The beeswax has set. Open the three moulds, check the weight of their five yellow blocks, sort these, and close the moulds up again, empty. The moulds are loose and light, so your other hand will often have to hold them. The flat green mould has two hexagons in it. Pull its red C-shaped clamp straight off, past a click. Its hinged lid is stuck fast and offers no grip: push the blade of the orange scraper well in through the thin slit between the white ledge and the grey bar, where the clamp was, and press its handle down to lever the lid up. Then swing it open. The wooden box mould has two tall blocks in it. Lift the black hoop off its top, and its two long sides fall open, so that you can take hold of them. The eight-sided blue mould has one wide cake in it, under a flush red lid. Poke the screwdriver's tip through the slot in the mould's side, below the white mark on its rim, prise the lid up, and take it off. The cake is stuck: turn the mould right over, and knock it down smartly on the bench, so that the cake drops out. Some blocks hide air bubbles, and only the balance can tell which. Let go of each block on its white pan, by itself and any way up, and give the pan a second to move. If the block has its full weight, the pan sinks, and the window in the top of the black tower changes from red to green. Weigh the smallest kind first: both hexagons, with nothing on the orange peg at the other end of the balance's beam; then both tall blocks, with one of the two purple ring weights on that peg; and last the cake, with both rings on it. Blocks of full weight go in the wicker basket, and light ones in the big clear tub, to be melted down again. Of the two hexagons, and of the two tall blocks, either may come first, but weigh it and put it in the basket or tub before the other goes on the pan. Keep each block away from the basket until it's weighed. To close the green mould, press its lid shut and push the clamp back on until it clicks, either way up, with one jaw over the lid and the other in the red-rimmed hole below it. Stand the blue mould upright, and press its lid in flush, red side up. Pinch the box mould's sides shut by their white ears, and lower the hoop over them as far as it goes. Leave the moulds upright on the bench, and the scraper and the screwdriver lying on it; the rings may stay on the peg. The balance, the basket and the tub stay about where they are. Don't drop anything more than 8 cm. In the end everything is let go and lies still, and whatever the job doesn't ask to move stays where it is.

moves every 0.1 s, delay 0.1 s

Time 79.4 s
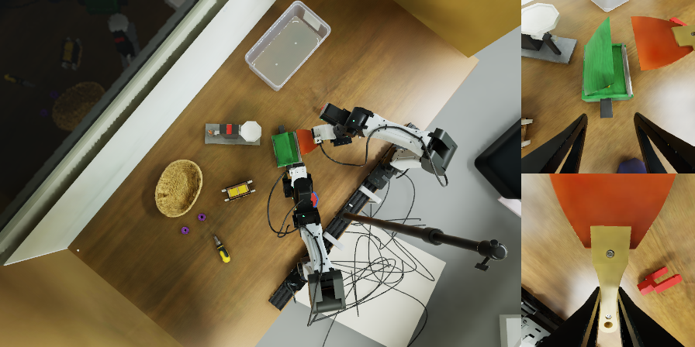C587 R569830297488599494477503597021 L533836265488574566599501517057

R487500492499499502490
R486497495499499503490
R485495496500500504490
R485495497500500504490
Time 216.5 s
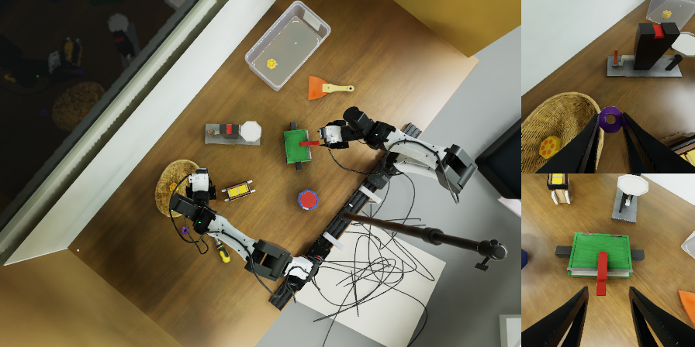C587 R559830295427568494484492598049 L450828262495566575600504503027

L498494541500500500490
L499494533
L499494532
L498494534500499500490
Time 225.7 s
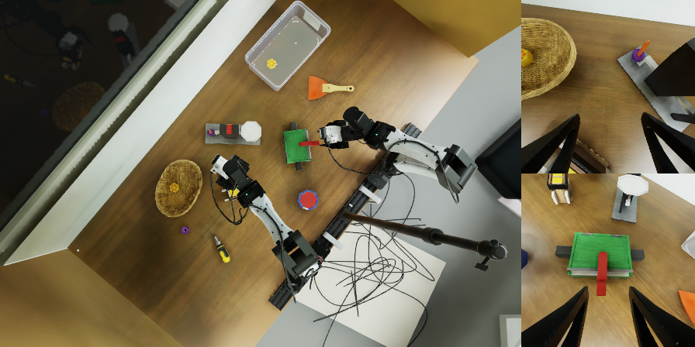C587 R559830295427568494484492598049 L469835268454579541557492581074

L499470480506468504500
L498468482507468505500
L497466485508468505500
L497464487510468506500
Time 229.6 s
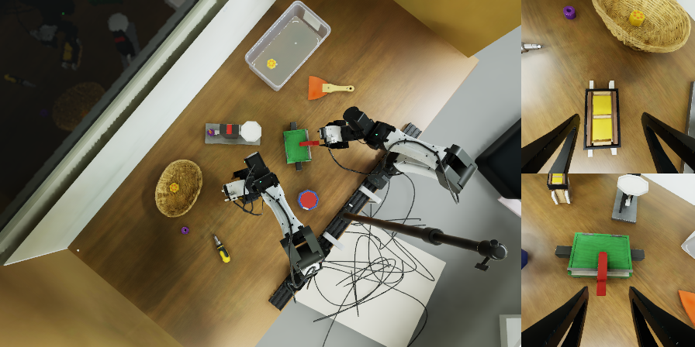C587 R559830295427568494484492598049 L481837248443581488468491594074

L499516494496499497500
L499516494496499497500
L501518493495499496500
L501518494495499496500
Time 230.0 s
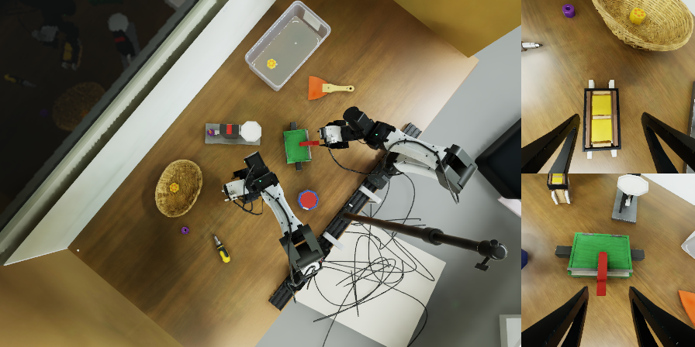C587 R559830295427568494484492598049 L481838248443581487468493594074

L501519494495500496500
L502519493495500496500
L502519493495500496500
L502519492495500496500
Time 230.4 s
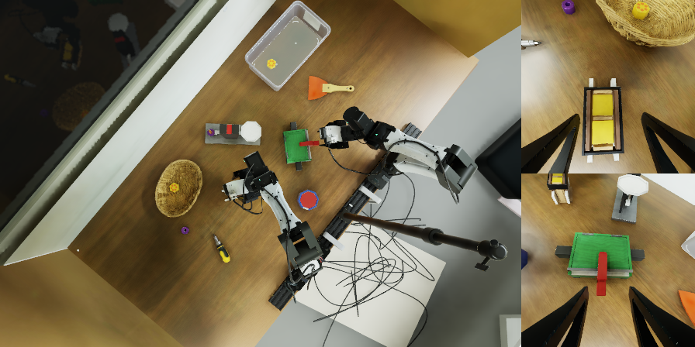C587 R559830295427568494484492598049 L481841248444582485468495595074

L502517493495499496500
L502514493496500497500
L502512494497500497500
L502511494497499497500
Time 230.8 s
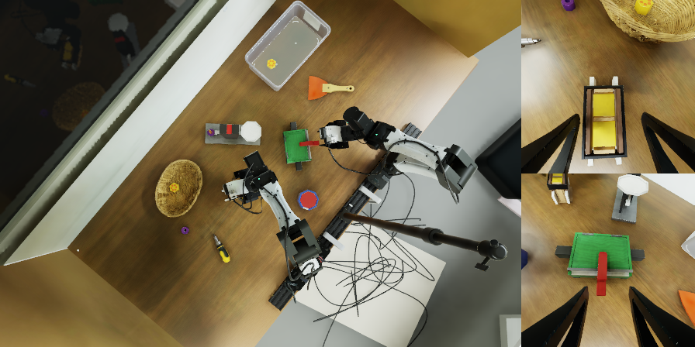C587 R559830295427568494484492598049 L481843247445582484468497595074

L501511494497499497500
L501511494497499497500
L502509495497500497500
L501506495
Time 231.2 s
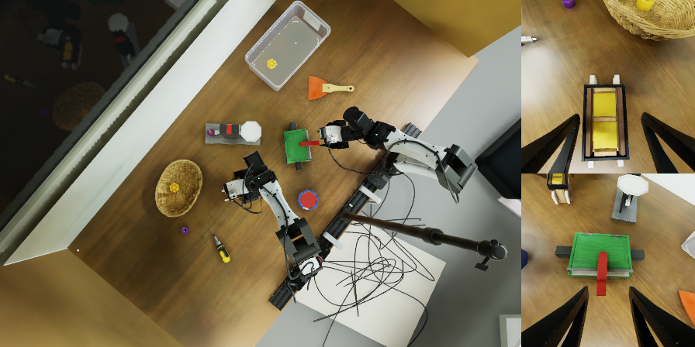C587 R559830295427568494484492598049 L481844247446582483468498595074

L500503496
L500502497
L500502498
L501502498
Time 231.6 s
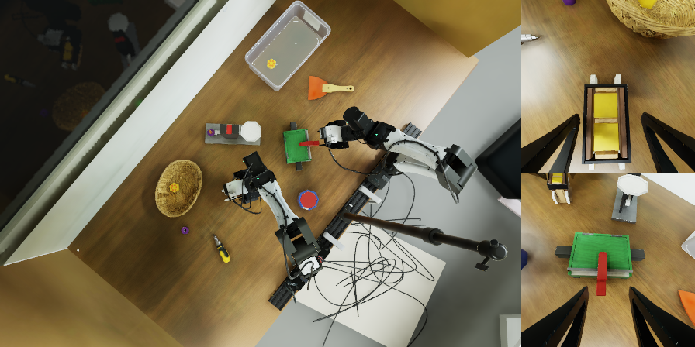C587 R559830295427568494484492598049 L481845247447583483467499595074

hold
hold
hold
L500501499500500500460
L500501499500500500460
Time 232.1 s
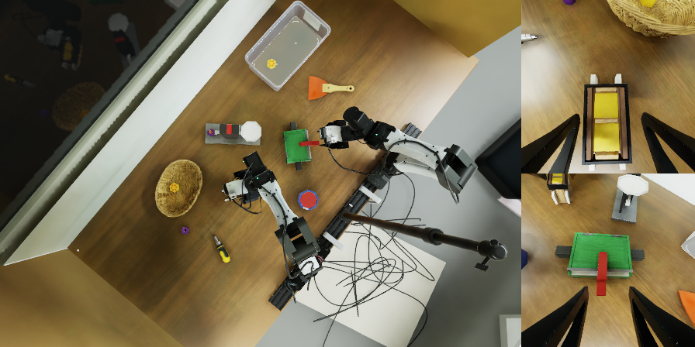C587 R559830295427568494484492598049 L481845247447583482468499595074

L501501498500500500460
L501500499500500500460
L501500499500500500460
L500487503504500502490
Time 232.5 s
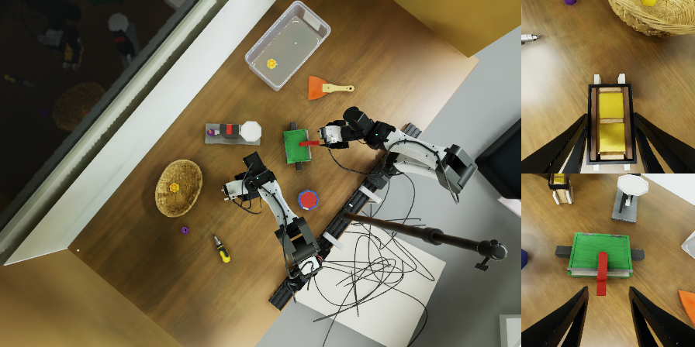C587 R559830295427568494484492598049 L481845246447583482468500595053

L500473506507501504490
L499465508509501505490
L497459511511501507490
L506457495507500505490
L515456478502499502490
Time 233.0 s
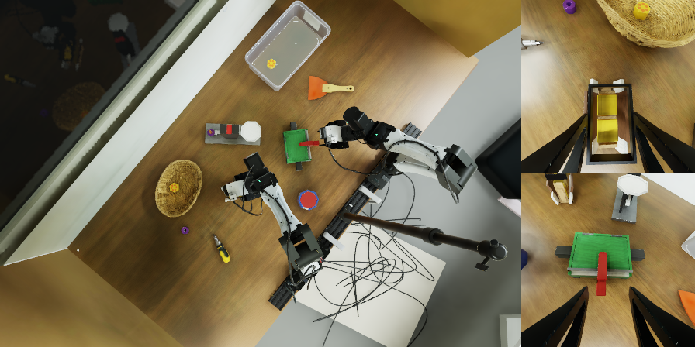C587 R559830295427568494484492598049 L481838247445582487468493594053

L520466468501498501490
L520478468502497502490
L521489467501497502490
L515492478501497502490
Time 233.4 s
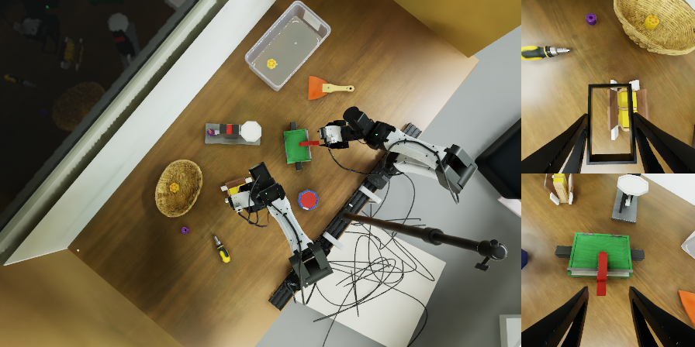C587 R559830295427568494484492598049 L488831236446583485467496594053

L515493479502497502490
L517495476502497503490
L521497469501497502490
L514495481502498503490
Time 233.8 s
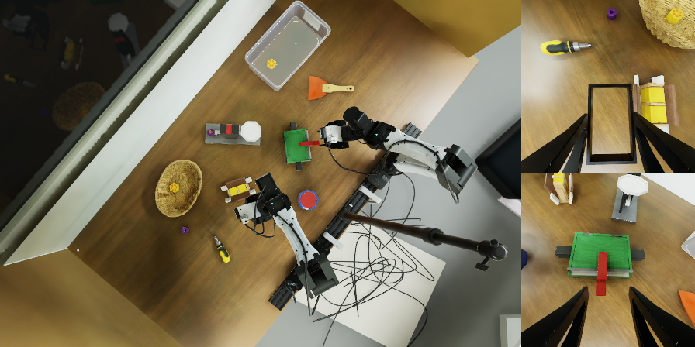C587 R559830295427568494484492598049 L494832226448583481464499593053

L508507489502498503490
L506521493501499503490
L507530492499499502490
L506524493
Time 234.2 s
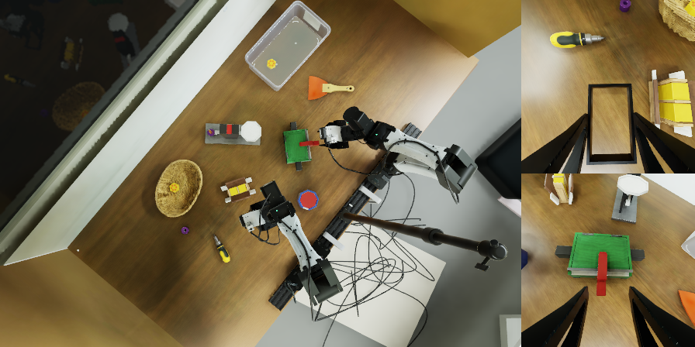C587 R559830295427568494484492598049 L497837220449583480463499593053

L503522497
L501519501
L500518502
L501515501
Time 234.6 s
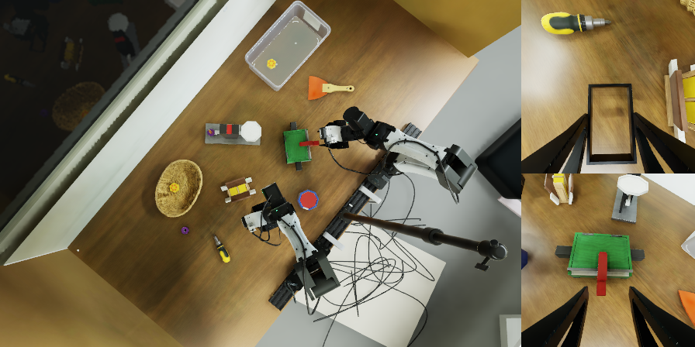C587 R559830295427568494484492598049 L499846218449584479463501593053

L500511502
L500508502
L499506502
L499506502500500502490
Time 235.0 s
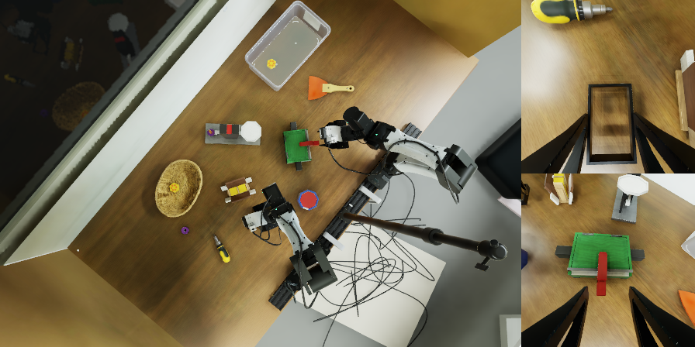C587 R559830295427568494484492598049 L499851218449584479463501593053

L499506502
L499506502
L499504502
L499501502
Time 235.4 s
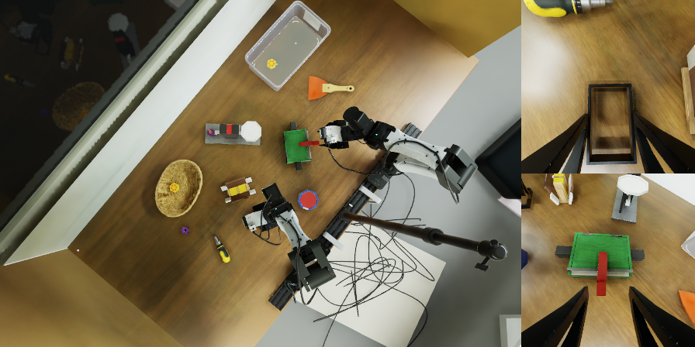C587 R559830295427568494484492598049 L499854218450584479463501593053

L499499502
L499498503
L499499503
L499498503
L499498502
L499498502
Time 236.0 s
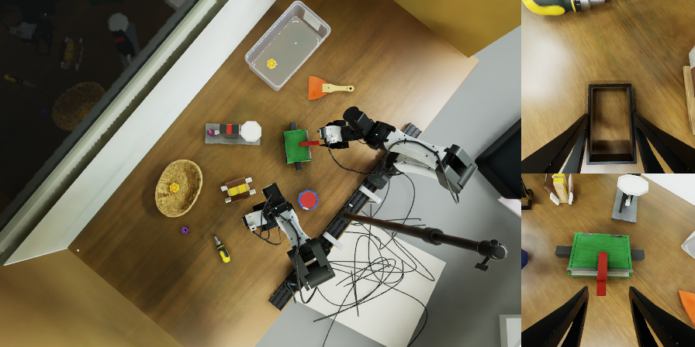C587 R559830295427568494484492598049 L499854218449584479463501593053

L499499501
hold
hold
hold
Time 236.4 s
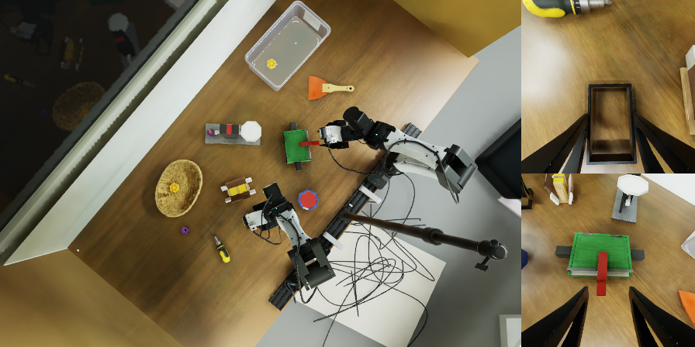C587 R559830295427568494484492598049 L499854219448583479463501593053

hold
L500500500500500500517
L500500500500500500517
L500500500500500500515
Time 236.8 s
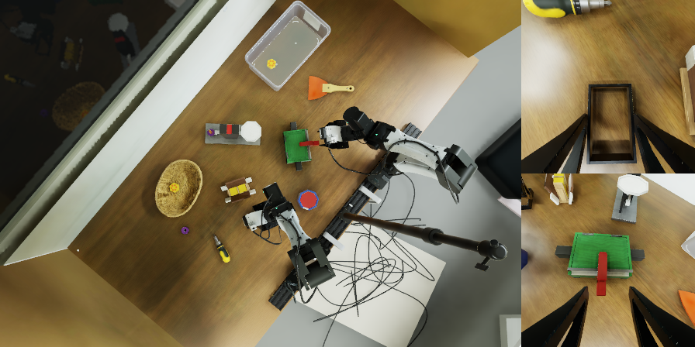C587 R559830295427568494484492598049 L499854219448583479463500593054

hold
hold
hold
L499480505503500501500
L497461509505500502500
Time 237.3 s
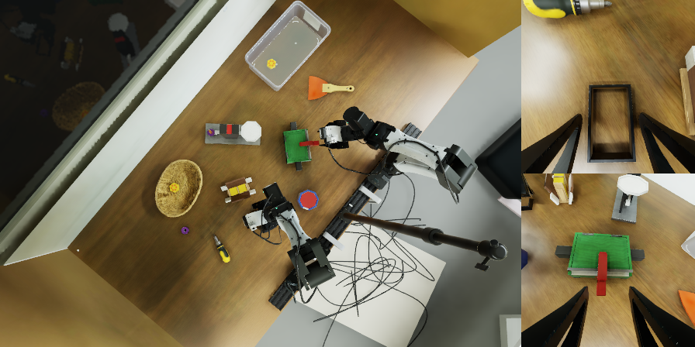C587 R559830295427568494484492598049 L499854218448583478463501593069

L494442514507500503500
L491433520509500504500
L488446529507501502475
L485461537505502501475
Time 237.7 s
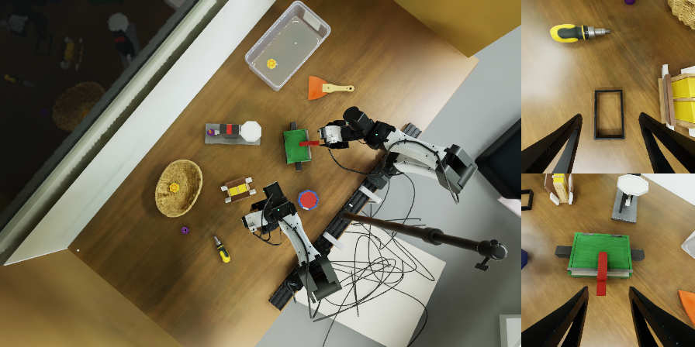C587 R559830295427568494484492598049 L498839220447582479463500593062

L488478531503502500489
L488489531503503499500
L486493535504503499500
L484492541505503500500
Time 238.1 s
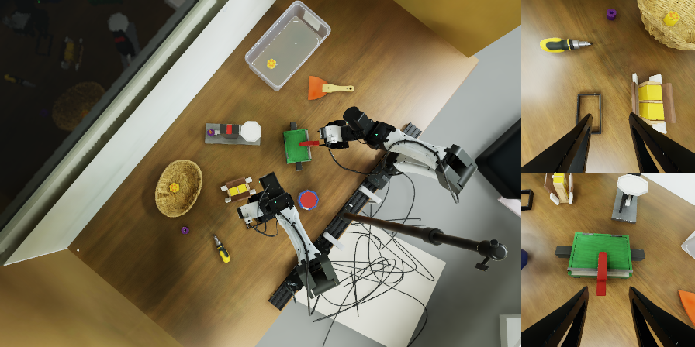C587 R559830295427568494484492598049 L494832228446582482464496593045

L483493543505504500500
L484494543505504500500
L486494540504504499500
L491495528503504499500
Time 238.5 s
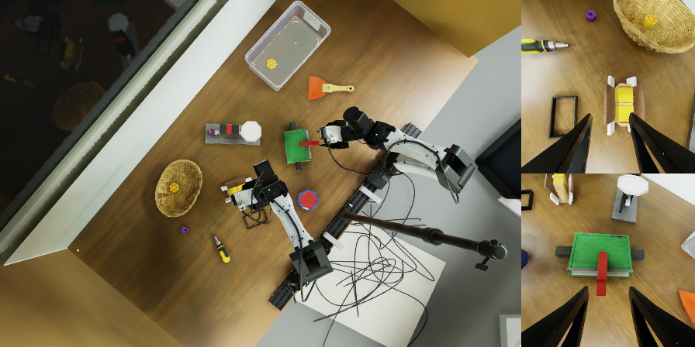C587 R559830295427568494484492598049 L488831241444582486465493593045

L494503519502503498500
L496509514501503498500
L497512513
L498510510
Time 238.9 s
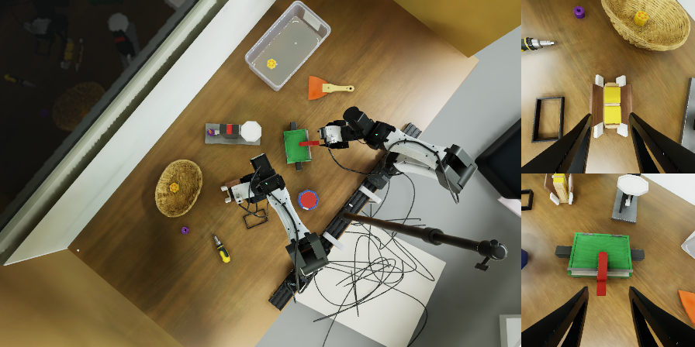C587 R559830295427568494484492598049 L486834246444582487466492594045

L498508509
L499508507
L499509506
L500509505
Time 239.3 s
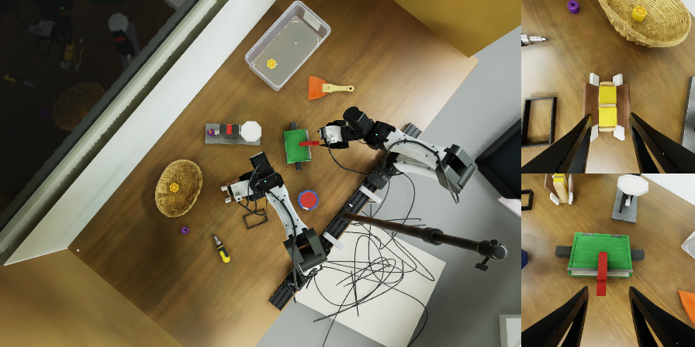C587 R559830295427568494484492598049 L485836248444582488467491594045

L500510504
L501508503
L501507502498502498500
L502505501498502498500
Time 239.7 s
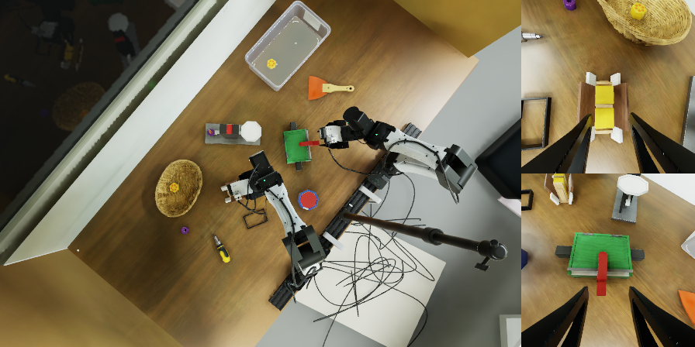C587 R559830295427568494484492598049 L484838249444582489467490594045

L502504501
L501502501
L501502501
L501502501
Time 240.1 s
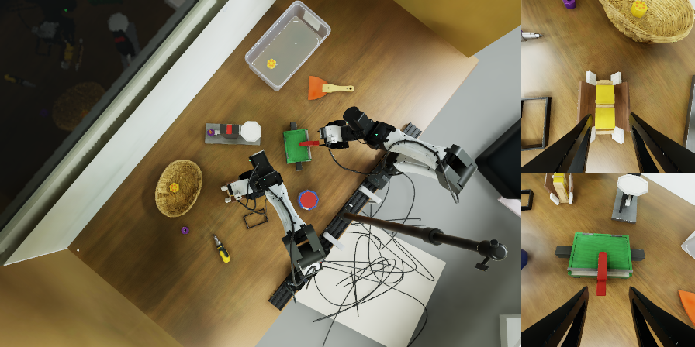C587 R559830295427568494484492598049 L485839249444582488467491594045

L501501501
hold
hold
hold
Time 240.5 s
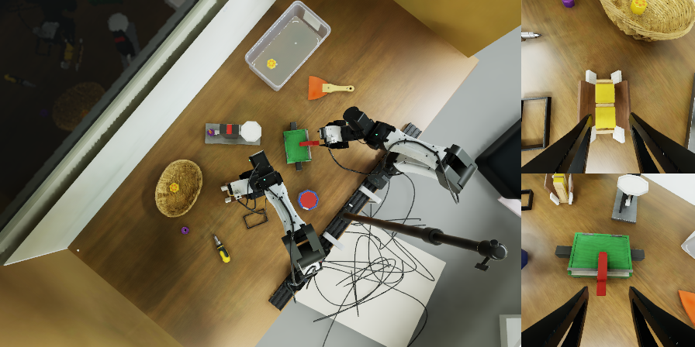C587 R559830295427568494484492598049 L485839249445583488468492594045

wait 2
L499501502500500499500
L500503503499500499500
L499502504
L499500504
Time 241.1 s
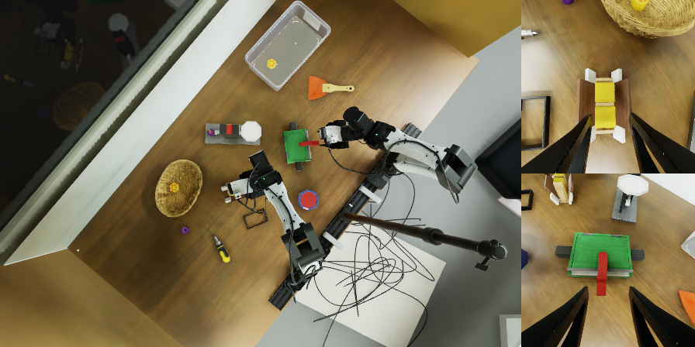C587 R559830295427568494484492598049 L485841249446583488468494595045

L498497504
L499496504
L499502502500500500500
L500506501498500500500
L500509500497500499500
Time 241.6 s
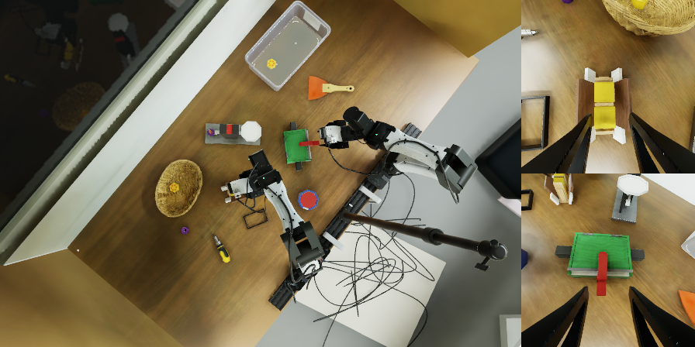C587 R559830295427568494484492598049 L485841249446583487468495595045

L500506500
L500504501
L500504501499500500500
L500507499498500499500
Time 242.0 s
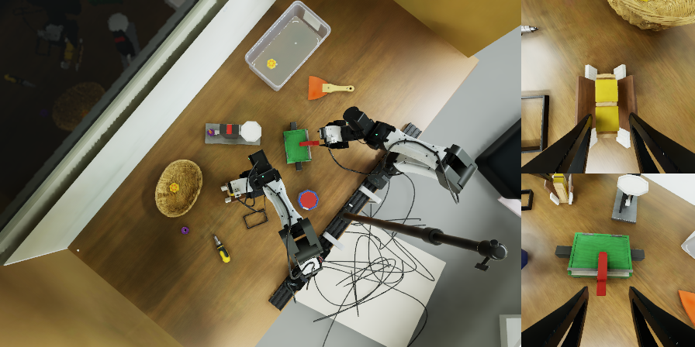C587 R559830295427568494484492598049 L485844249447584485468497595045

L501508499497500499500
L500506500
L499502501
hold
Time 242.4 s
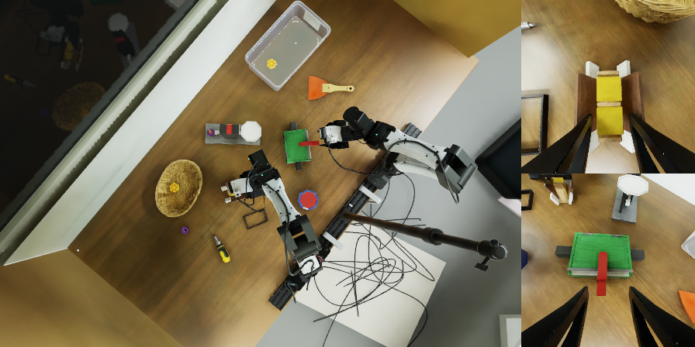C587 R559830295427568494484492598049 L486847248449584482468501595045

hold
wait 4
L500499501500500500460
L500499500500500500460
L500500500500500500472
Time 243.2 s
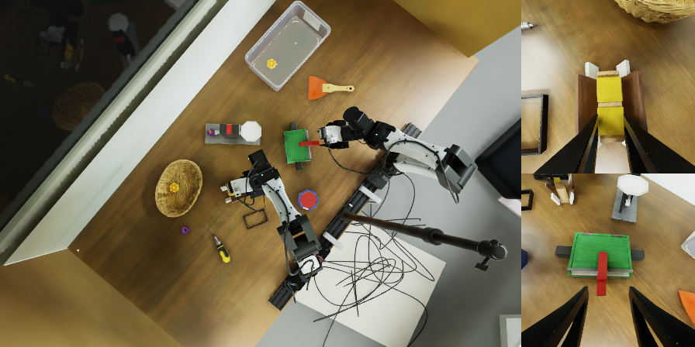C587 R559830295427568494484492598049 L486847248449584482468501595028

L500500500500500500472
L500500500500499500472
L499488502503500502490
L498476505507500504490
L497469505509499505490
L497464506510499505490
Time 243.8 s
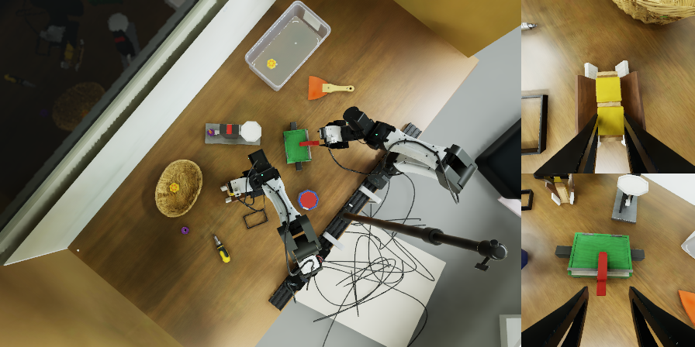C587 R559830295427568494484492598049 L486845249448584484469499595028

L498448503508499504490
L499433501506499503490
L500423512506504503490
L501421524508509503490
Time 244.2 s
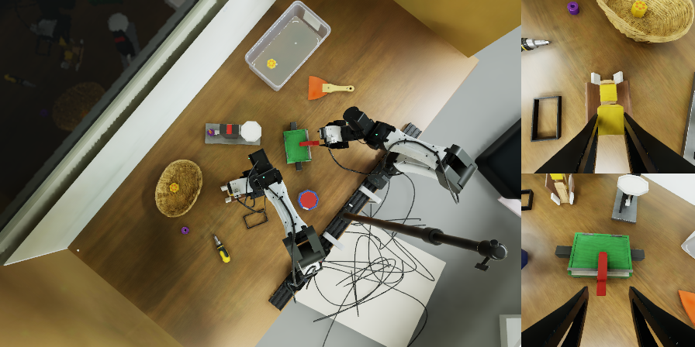C587 R559830295427568494484492598049 L486831249447583485469497595028

L504450534505516502490
L506478540501521500490
L506495528498518499490
L506501531497520499490
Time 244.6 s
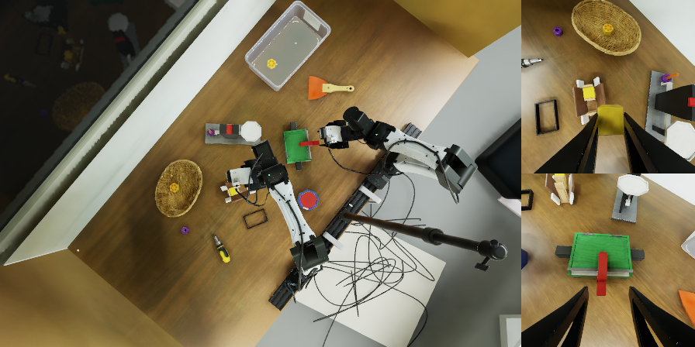C587 R559830295427568494484492598049 L486816258444583496481492598028

L506502534497522499490
L508499543497526500490
L510499544497528500490
L510499544496529500490
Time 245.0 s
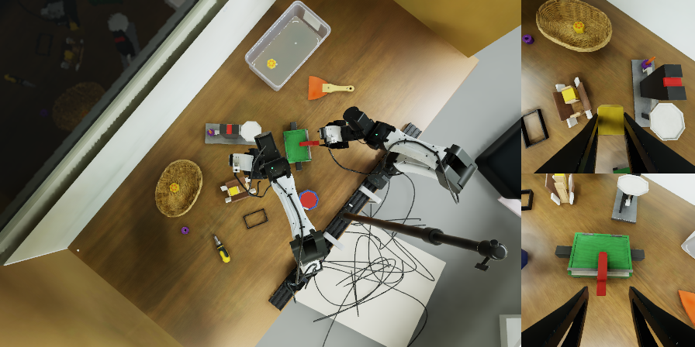C587 R559830295427568494484492598049 L488816271444583508505494600028

L510500544496529500490
L509499545496529500490
L510500545497530500490
L511501545497530500490
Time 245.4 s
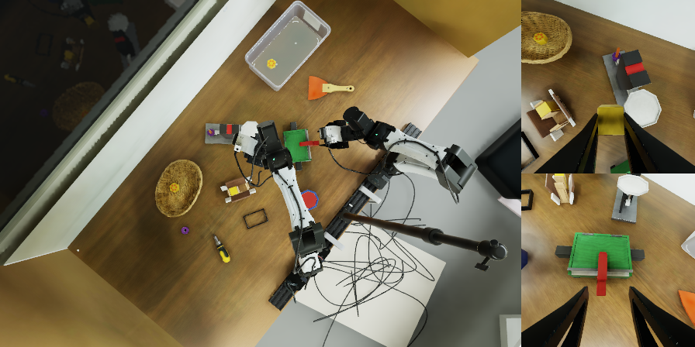C587 R559830295427568494484492598049 L489816284447583519530496595028

L511502541497528500490
L509502531498522500490
L507509521499516499490
L505513514499511499490
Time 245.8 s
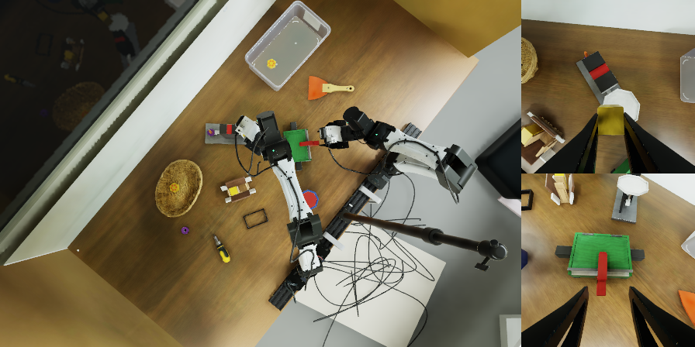C587 R559830295427568494484492598049 L491817297454584531555499583028

L504516511499508499490
L504517508499506499490
L504516506499505499490
L505516503498505499490
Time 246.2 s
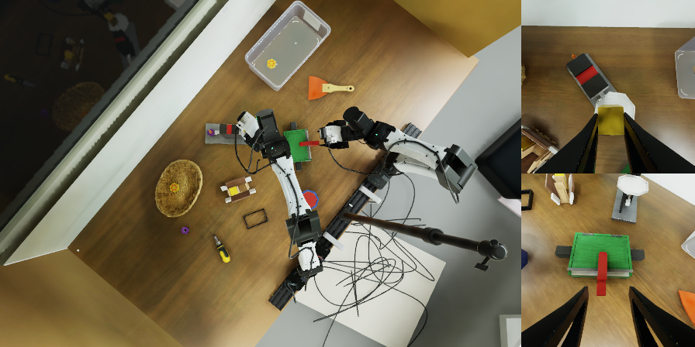C587 R559830295427568494484492598049 L492820301456583534561500579028

L505518501498504498490
L505520500497504498490
L505521500497504498490
L505520500497503498490
